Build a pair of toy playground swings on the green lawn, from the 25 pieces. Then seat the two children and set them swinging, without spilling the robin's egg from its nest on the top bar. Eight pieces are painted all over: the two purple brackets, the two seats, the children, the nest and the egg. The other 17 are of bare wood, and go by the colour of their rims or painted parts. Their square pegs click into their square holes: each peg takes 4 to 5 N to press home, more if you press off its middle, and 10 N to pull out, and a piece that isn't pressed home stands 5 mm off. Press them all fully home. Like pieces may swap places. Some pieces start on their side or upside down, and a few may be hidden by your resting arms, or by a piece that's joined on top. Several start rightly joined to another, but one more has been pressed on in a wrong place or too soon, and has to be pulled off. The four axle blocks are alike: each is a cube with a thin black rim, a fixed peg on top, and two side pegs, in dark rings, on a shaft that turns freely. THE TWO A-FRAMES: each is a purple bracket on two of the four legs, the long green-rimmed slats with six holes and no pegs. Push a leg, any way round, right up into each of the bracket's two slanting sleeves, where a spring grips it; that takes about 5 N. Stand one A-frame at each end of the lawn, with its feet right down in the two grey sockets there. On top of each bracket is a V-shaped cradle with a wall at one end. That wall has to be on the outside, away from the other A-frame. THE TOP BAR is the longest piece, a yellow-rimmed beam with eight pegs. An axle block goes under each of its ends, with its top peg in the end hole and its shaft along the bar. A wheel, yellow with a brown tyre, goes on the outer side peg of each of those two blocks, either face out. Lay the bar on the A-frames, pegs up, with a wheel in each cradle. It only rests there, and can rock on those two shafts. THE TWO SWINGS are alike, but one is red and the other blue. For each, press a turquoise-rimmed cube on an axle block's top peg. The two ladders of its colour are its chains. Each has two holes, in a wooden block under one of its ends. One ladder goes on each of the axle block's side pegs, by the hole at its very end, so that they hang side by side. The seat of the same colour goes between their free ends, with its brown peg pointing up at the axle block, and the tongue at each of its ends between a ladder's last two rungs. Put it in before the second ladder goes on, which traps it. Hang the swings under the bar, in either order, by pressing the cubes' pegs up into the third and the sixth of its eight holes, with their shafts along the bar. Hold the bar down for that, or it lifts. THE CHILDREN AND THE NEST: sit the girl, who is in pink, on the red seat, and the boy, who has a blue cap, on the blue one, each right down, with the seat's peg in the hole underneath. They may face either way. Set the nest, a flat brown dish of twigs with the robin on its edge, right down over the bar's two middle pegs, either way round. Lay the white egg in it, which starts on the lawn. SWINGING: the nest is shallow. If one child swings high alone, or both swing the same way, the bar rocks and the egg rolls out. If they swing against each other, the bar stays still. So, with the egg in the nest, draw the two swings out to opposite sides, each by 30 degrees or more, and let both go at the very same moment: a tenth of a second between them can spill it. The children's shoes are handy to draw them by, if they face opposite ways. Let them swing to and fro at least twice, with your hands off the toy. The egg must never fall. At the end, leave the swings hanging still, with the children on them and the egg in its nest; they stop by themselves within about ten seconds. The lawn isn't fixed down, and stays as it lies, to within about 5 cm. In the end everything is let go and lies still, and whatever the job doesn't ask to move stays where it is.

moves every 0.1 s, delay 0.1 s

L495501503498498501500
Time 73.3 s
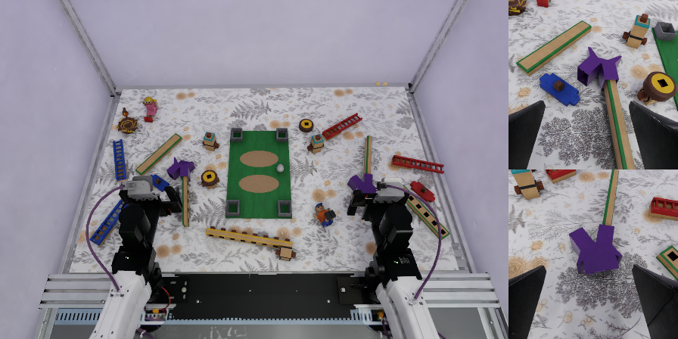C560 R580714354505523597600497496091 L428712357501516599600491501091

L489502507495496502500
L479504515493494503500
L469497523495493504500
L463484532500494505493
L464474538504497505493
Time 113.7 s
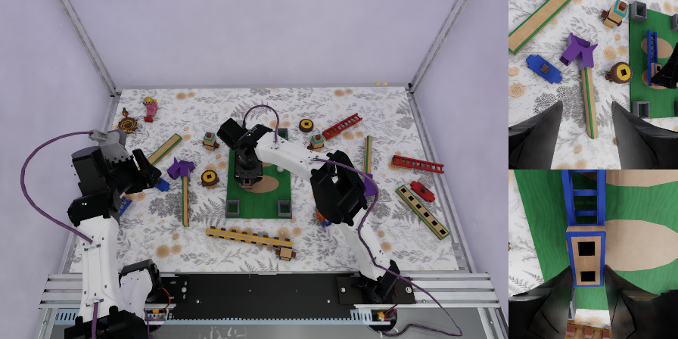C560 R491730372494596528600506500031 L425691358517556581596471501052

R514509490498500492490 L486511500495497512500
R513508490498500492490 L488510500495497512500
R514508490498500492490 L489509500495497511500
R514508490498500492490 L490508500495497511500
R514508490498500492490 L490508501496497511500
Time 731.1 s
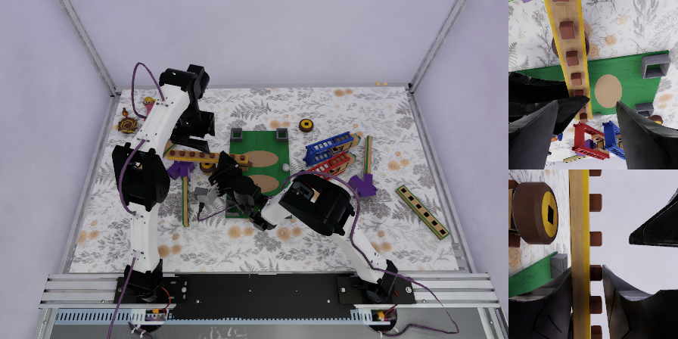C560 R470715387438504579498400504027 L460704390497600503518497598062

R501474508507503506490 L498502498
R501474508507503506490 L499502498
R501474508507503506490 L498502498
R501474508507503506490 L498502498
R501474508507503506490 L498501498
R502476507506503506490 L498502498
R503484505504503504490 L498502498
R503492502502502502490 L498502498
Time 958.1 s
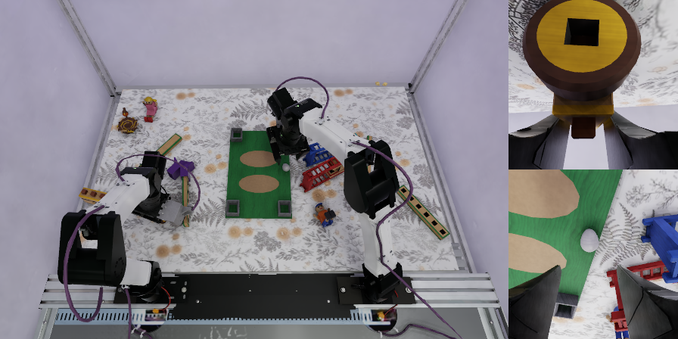C560 R523721386493596526597500525058 L406729348470595508473500404031

R501501498
hold
R501508499
R501515500500499500500
R502522502
R503528503
R503528504
R504523504
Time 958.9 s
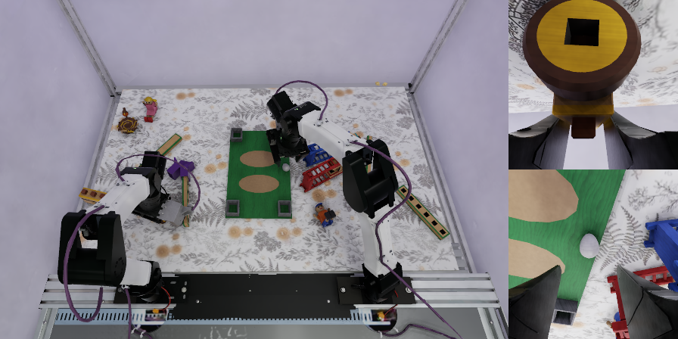C560 R523726386493597525597500525058 L406729348470595508473500404031

R503519504
R503516504
R503516503
R504517502
R505515501
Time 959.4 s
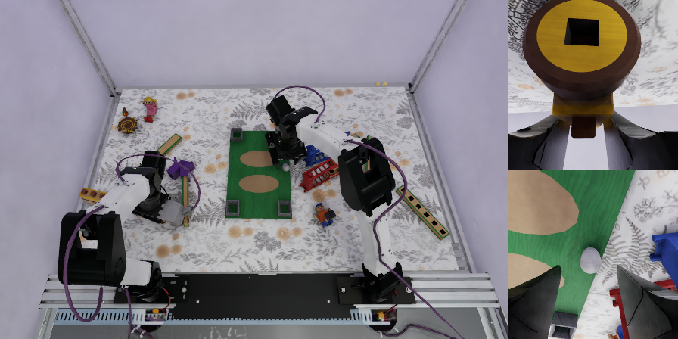C560 R522730388493596526597501526058 L406729348470595508473500404031

R505514501
R505514501
R505512500
R505511499
R505509498
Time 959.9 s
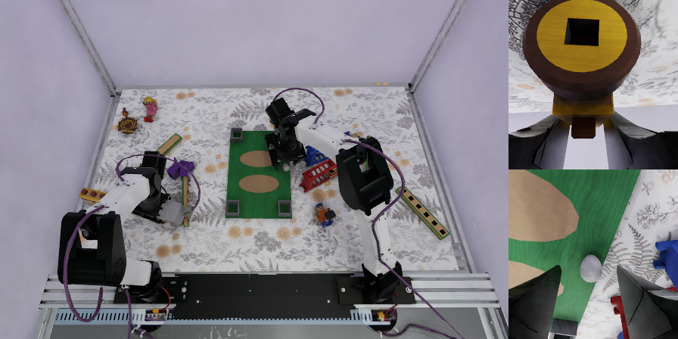C560 R522732388492596526597501526058 L406729348470595508473500404031

R506508498
R506508498
R506508499
R505507499
R505507499
R505507499
R506507499
R506507499
R505507498
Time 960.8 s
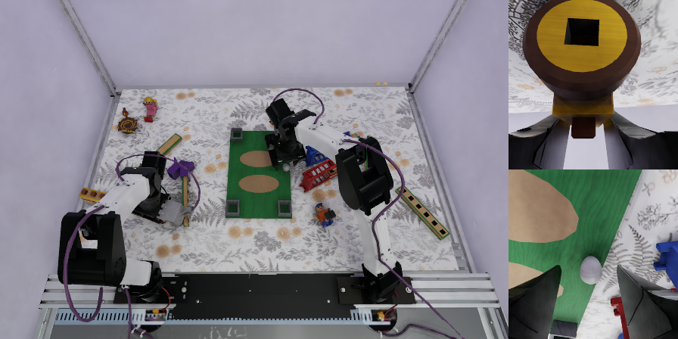C560 R522733388492596526597501526058 L406729348470595508473500404031

R504505499
R504505499
R504505499
R504505499
R504505499
R504505499
R504505499
R504504499
R503502500
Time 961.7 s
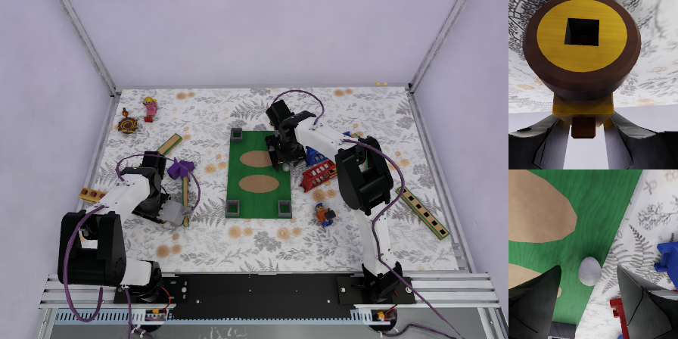C560 R522734387493596526596500527058 L406729348470595508473500404031

R502501501
R502500501
R502500501
R502500501
R502500501500501500460
R502500501500501500460
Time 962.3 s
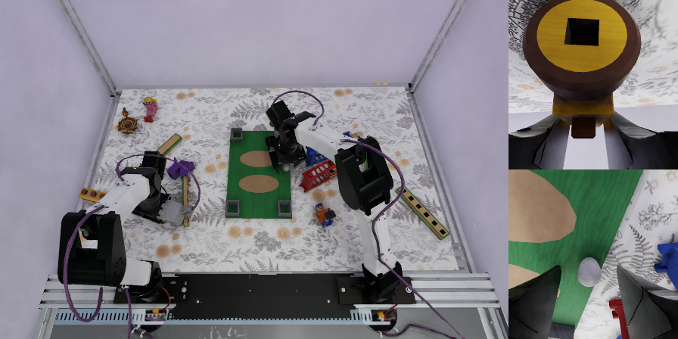C560 R522734387493596526596500527047 L406729348470595508473500404031

R502500501500501500460
R502500501500501500477
R502500501500501500477
R502500501499501500477
hold
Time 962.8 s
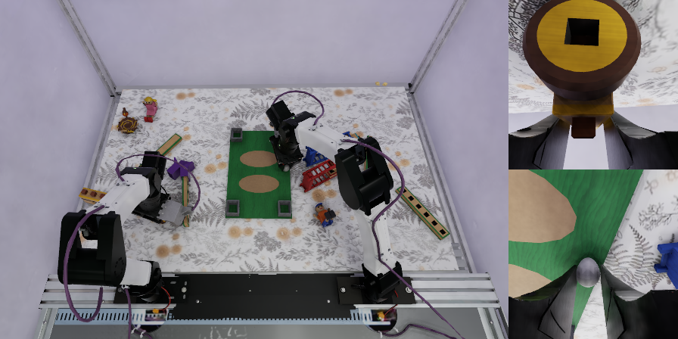C560 R522734388493596526596500527023 L406729348470595508473500404031

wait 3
R501497500
R501494501500500500490
R499491500500497500490
R497489499500495500490
R494489499501487500490
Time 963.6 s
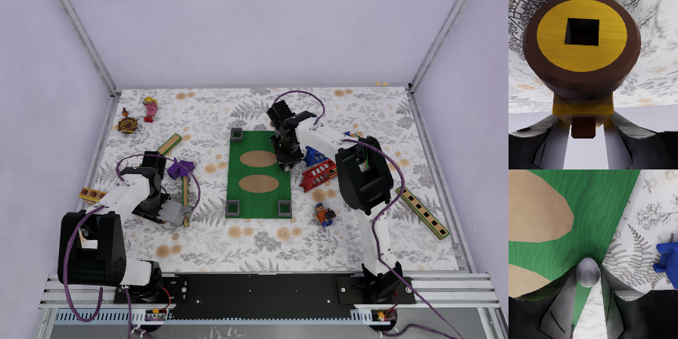C560 R523734387493597525596500528023 L406729348470595508473500404031

R492490499501480500490
R491492498501474500490
R489492498501471500490
R489493497502469500490
R488494496501468500490
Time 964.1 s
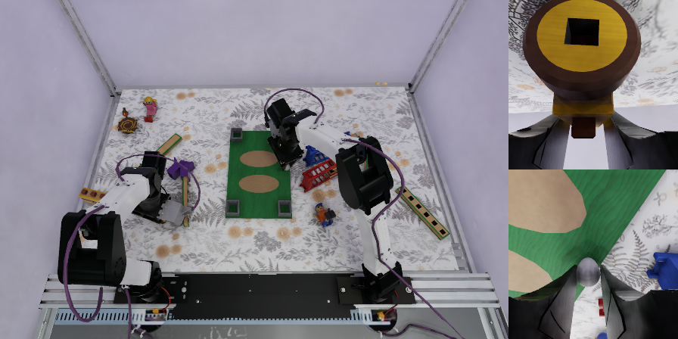C560 R522733388487597522587500550023 L406729348470595508473500404031

R488494496501467500490
R487494495501467500490
R486494495501466501490
R485494493501465501490
R484494493501465501490
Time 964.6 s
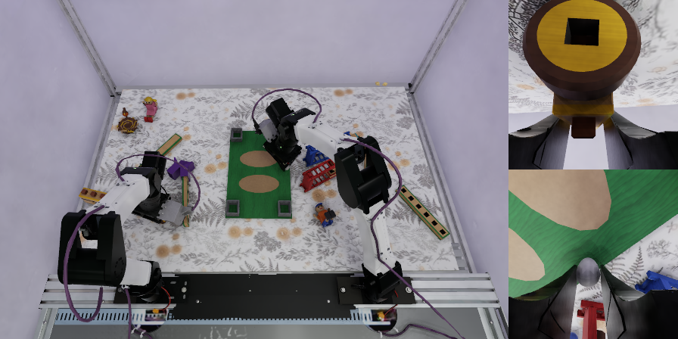C560 R521733388481597517564500576023 L406729348470595508473500404031

R484494493501465501490
R485494492501467501490
R486494492500469501490
R487496492500474501490
R488497493500478501490
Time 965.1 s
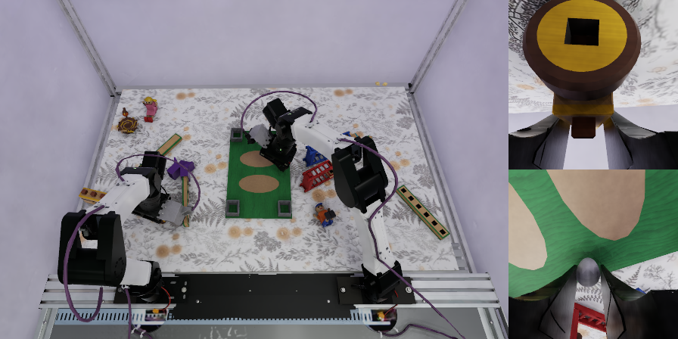C560 R518733387477597510535499594023 L406729348470595508473500404031

R489499493500484501490
R490500493500489501490
R490499494500493502490
R490500494499495502490
R491501494499496502490
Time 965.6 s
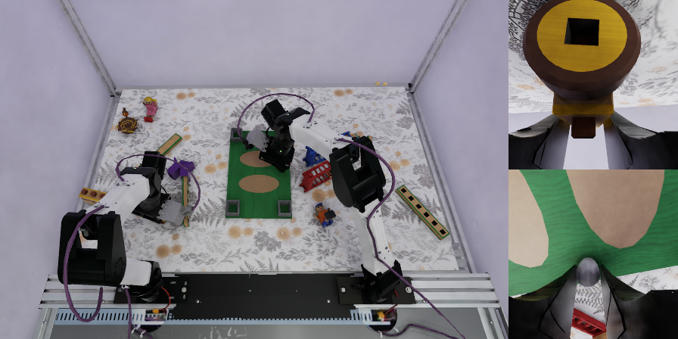C560 R518734387476597507525499597023 L406729348470595508473500404031

R491501494499496502490
R491501495500496502490
R491500495500496502490
R491500495500496502490
R491500495500496502490
R491500495500496502490
R491501495499496502490
R491501495499497502490
R491501495499497502490
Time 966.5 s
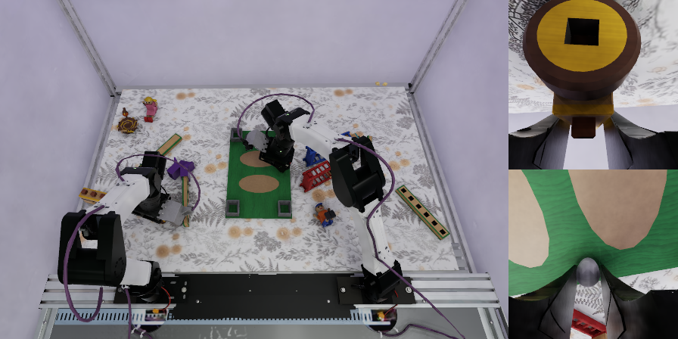C560 R518734387476597507524499597023 L406729348470595508473500404031

R491500495499497502490
R491500495499497502490
R491500495499498502490
R491500495499498502490
R491500495499498502490
R491501495499498502490
R491500495499498502490
R492500495
R492500495
R491500495
R491501495
R491500495
R492500495
R491500495
R491500495
R491500495
R491500495
R492500495
R492500495
R492500496
R493500496
R493500496
R494500496
R494500497
R495500497
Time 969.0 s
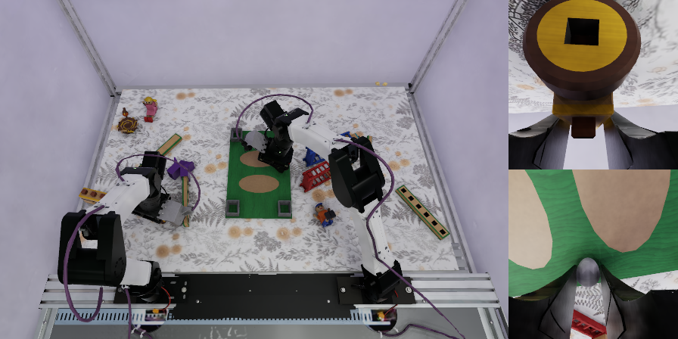C560 R517734386476597507523499597023 L406729348470595508473500404031

R496500497
R496500497
R497500498
R498501499
hold
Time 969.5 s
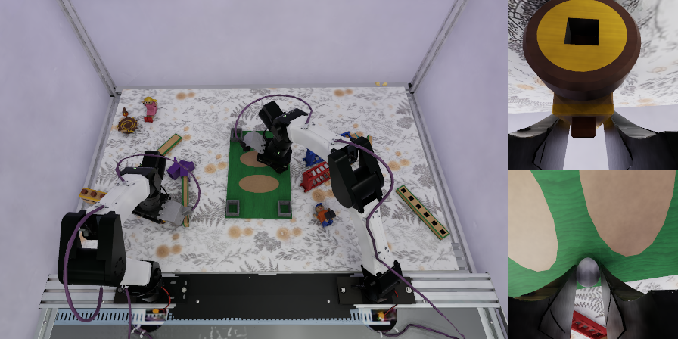C560 R515734386475597506522500598023 L406729348470595508473500404031

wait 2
R503499502
R505498504501501500490
R506496506
R506496506
R506496506
R505496505
R505496505
R504496504
R504496504
R504496504
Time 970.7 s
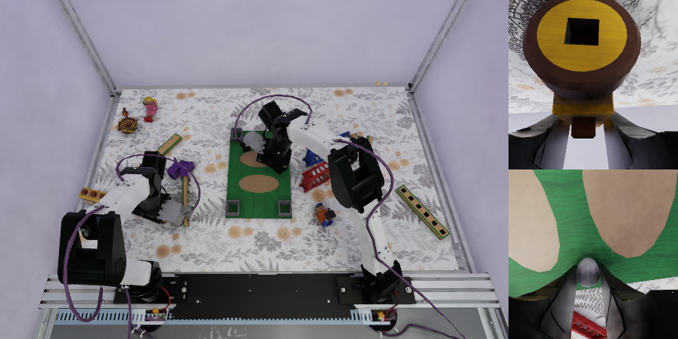C560 R515734386474596505521500598023 L406729348470595508473500404031

R504496504
R504497504
R504498503
R503499501
R502499500
R502499499
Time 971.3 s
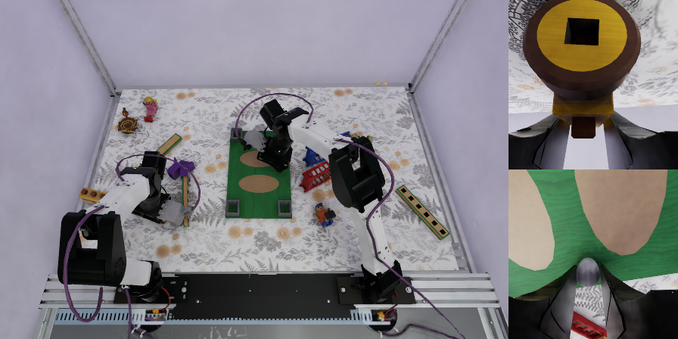C560 R516734387474596506522500598023 L406729348470595508473500404031

R502499500
R502500500
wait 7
R500501499
R498503499
R498503499
R498503499
R498503499
R498503499
R499503499
R499502499
hold
R500502500
R500502500
hold
R499502499
R499502499
R500502499
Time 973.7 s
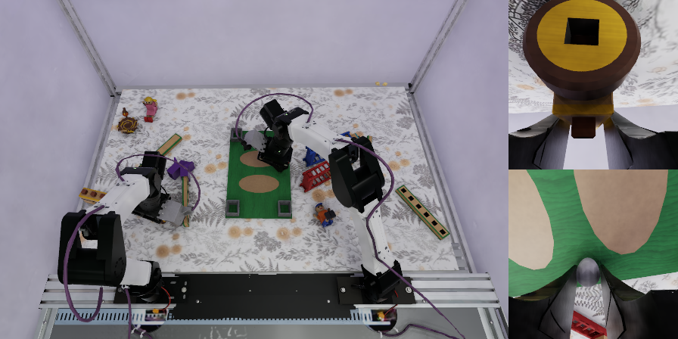C560 R516734387474596507522499598023 L406729348470595508473500404031

R500502499
R500502499
R500502499
R500502499
R500502499
R500502499
R500502499
R501502498
R501502498
R501502498
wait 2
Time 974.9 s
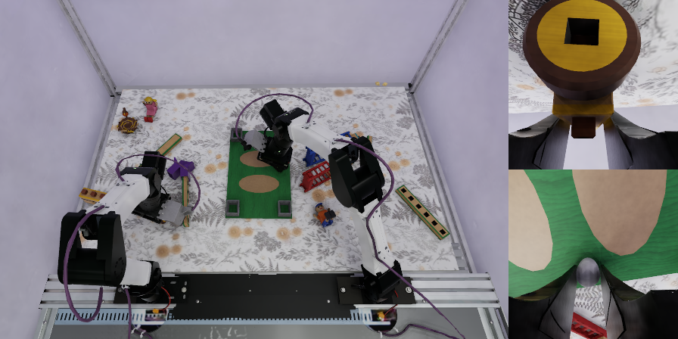C560 R516734387474596507522499598023 L406729348470595508473500404031

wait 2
R500501498500500500514
R501501499500500500507
R500500499500500500517
R500498500501500500508
R500498499501500500507
hold
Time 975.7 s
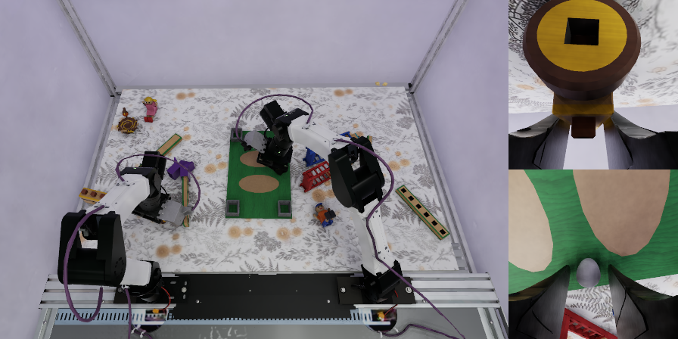C560 R516735387474596507522499598040 L406729348470595508473500404031

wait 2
R500499500501500500506
R500498500500500500506
R500498500500499500505
R500498501
R500498501
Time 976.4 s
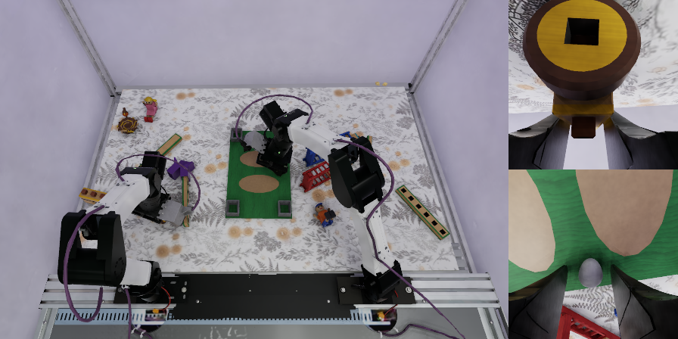C560 R516735386475597506522499597045 L406729348470595508473500404031

hold
R500496501
R500492501
R500485501
R501479501
R501466501
R500455502
R499460502
R501470499
R503481496
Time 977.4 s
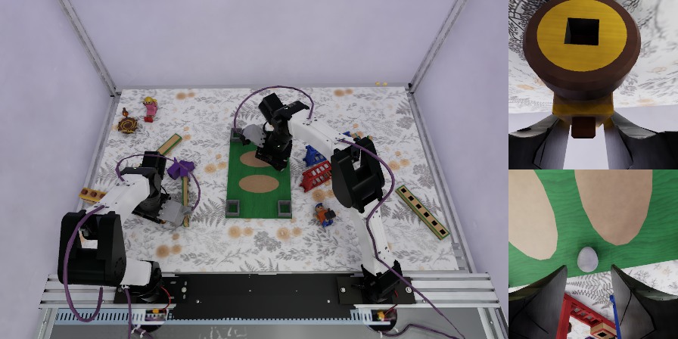C560 R515727387475597506522499597045 L406729348470595508473500404031

R502483497
R501483499
R500483500
R500483501
R500483501
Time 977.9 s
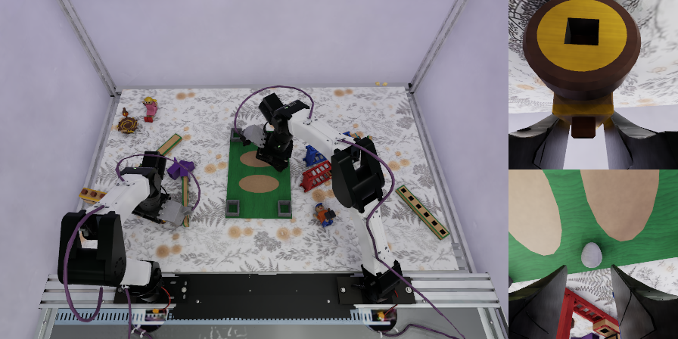C560 R516728386476597505522501597045 L406729348470595508473500404031

R500483501
R499483501503499501500
R498484502503499502500
R499487502503499501500
R499491503
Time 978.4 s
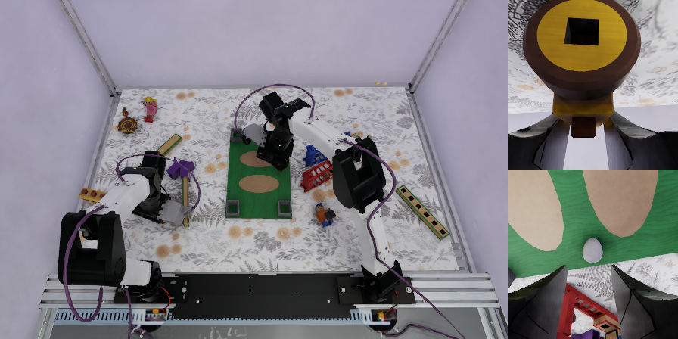C560 R516725386475597505522500597045 L406729348470595508473500404031

R499493502
R499494502
R500495502
R499495502
R499495502
R499495502
R499496502
R500496502
R499495502
R499495502
R499496502
R499496502
R499496502
R499495502
R500495502
R499496502
R499496502
R499496502
R500496502
R499495502
R499496502
R499496502
R499496502
R499496502
R499496502
R499496502
R499496502
R500496502
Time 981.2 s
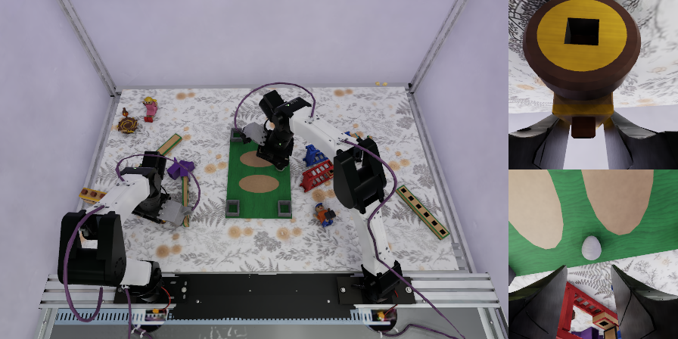C560 R516724386475597506522500598045 L406729348470595508473500404031

R500497501
hold
hold
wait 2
R507490498500502500500 L500500500500500500523
R514480495500503500500 L500500500500500500523
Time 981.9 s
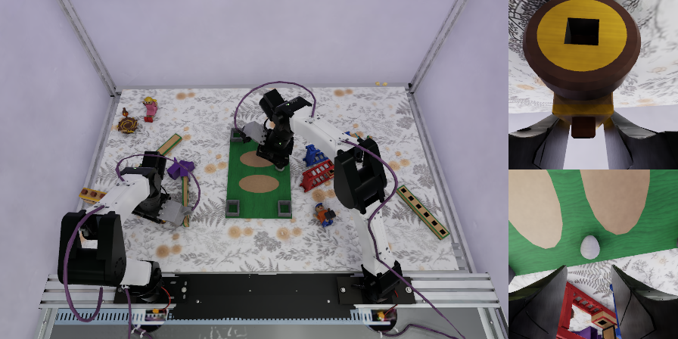C560 R516723386475597507522499598045 L406729348470595508473500404031

R522471490500505500500 L500500500500500500522
R529466487499507500500
R535468485498509499500
R529485485495508498500
R530493481493508497500
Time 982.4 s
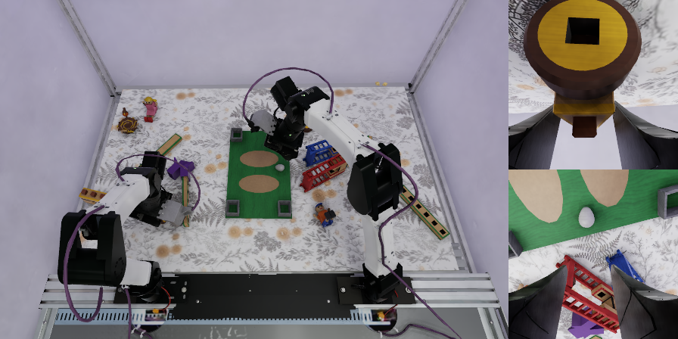C560 R523706385472595514527493596045 L406729348470595508473500404053

R531496479492508497500
R536492477492510497500
R529492482494509498500
R530490482495509499500 L501495500
R532493479494509498500 L502490500
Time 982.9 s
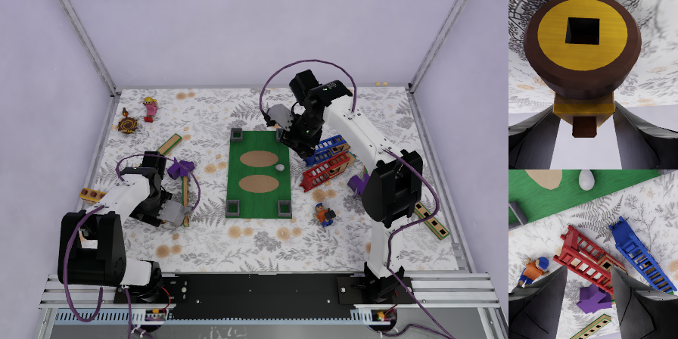C560 R533698380474595516533494594045 L406729348470595508473500404053

R538494477493510498500 L502485499
R531498482493509498500 L502486501
R531498481493508498505 L504479502
R532500479493508498505 L505475502
R539499476493509498500 L506469501
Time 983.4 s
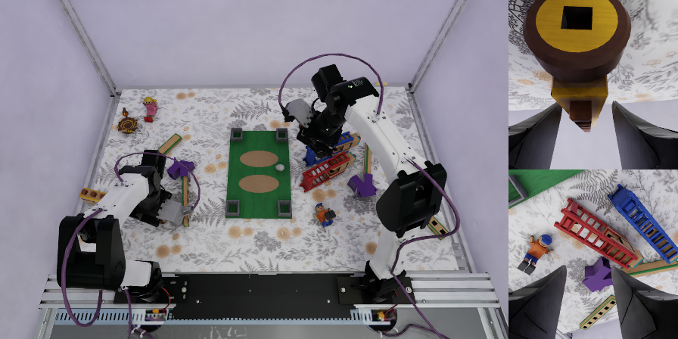C560 R545692375476595517542495591050 L407725347470595508473499404053

R531501481493507499500 L504474500
R532501481494507499500 L503478498501494499500
R532504481494506499500 L504481497501490498500
R539506478493507499500 L505479499502487497500
R530506482494505500500 L505483501502489497500
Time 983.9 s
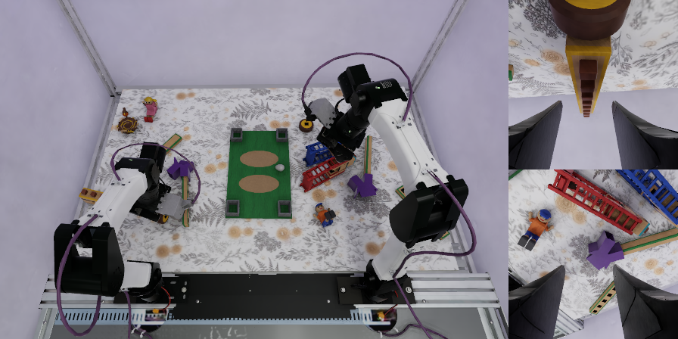C560 R559687369478596519551495586050 L409717348471595509478502402053

R530507481494505500505 L506488501502487496500
R530510480493505500505 L508491501501486495500
R537511477492506501500 L510491504502484494500
R528511482493505501500 L508492504502487495500
R527512482494504502500 L509493504503486495500
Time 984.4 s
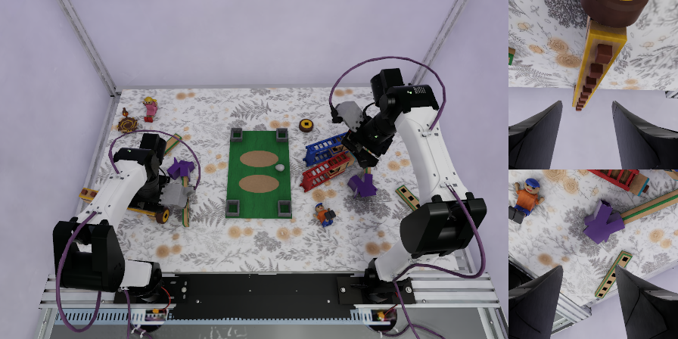C560 R574685363482596521560494580054 L411713349474596508493507400053

R527515481494503502500 L509495504502485495500
R534518478493505503500 L511494507503483495500
R527516483494504503500 L509495507503487496500
R525518484494503503505 L510496507503486496500
R525521484494503504505 L511496507503485495500
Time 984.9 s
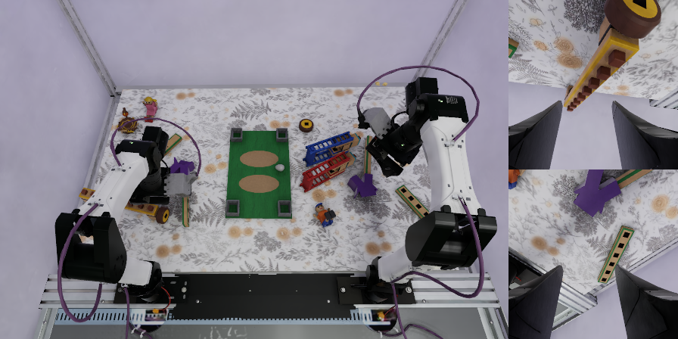C560 R586685357485596522566493575056 L413712350476597507509510401053

R531524481494505504500 L512496511504483494500
R525520485495504504500 L510497509503487495500
R523522487496503504500 L511498509504486495500
R524524488497503504500 L512498509504485495500
R530529486497504504500 L514498512504483494500
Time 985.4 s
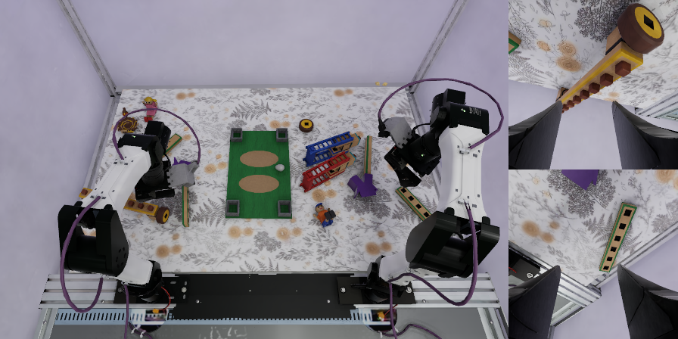C560 R598690350486597520571496570059 L416712353480598507525512404053

R524524491498504504500 L511498511504487495500
R523526493499503504506 L511498511504486495495
R523529493499503504506 L512499511504485495495
R528535489498504505500 L514499515505483494500
R523529492499504504500 L512499513504487495500
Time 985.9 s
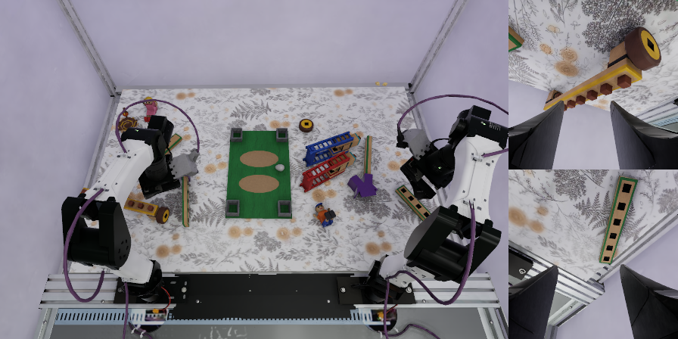C560 R610696344487597520577497564065 L419712356483598508542514410049

R522531494499503504500 L512499513505486495500
R522536495499503505500 L513499514505485495500
R527543491498505505500 L515500517506483494500
R521538493498504505500 L513500516505487495500
R520540495498503505500 L513500516506486495495
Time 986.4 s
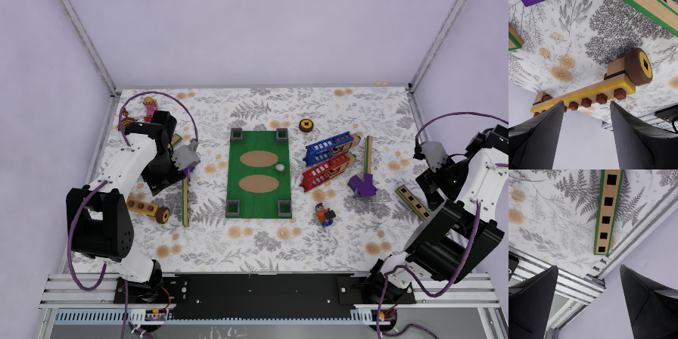C560 R621704340490597521582496557065 L422713358485599507556514419049

R520542495499504505500 L514500518507486494495
R524549492499506506500 L516500520508484494500
R518543493498505506500 L513500519507487494500
R515541496499503505500 L515500521508484494500
R513541497500502505500 L518501524508480493500
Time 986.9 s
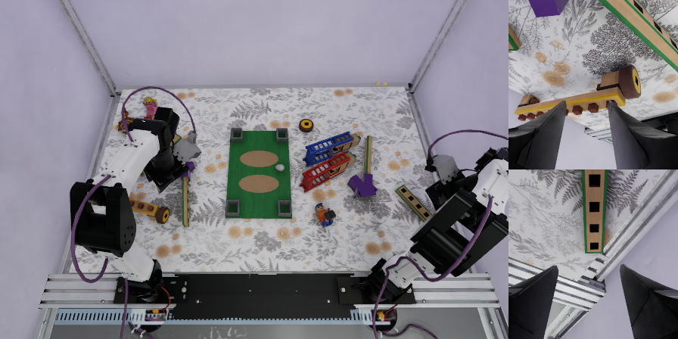C560 R630713337491597522585496553065 L425714360488599508569515429044

R508536497499502505500 L520501528509476492500
R503530497499502506500 L522502529510473491500
R498522500499500506500 L522502528511472490494
R495518500499500506500 L522502528511472490494
R493518498499500507500 L522501528511472490495
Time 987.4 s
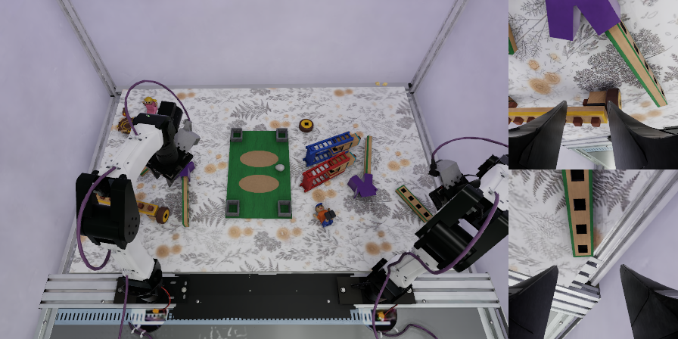C560 R634718337493597523586494551065 L430715366491599512587513453039

R493518498498500507500 L521500528511474491500
R492519498498500507500 L517499524510479493500
R492519498498501507500 L515498523509481493500
R492519498498501507500 L514498522509482493500
R492519497498501507500 L513498523509482493500
